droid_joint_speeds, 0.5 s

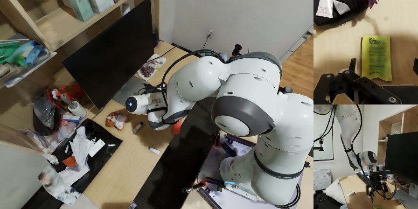R joints 1 28 0 -123 -48 134 -42, 520 -95 66, -10 -54 -84, -99 14 2, 88. Camera 291 279 921, 26 -39 -88, -83 -56 0

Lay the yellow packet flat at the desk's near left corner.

[0.00, 0.00, -0.01, 0.00, 0.00, 0.00, 0.00, 0.00]
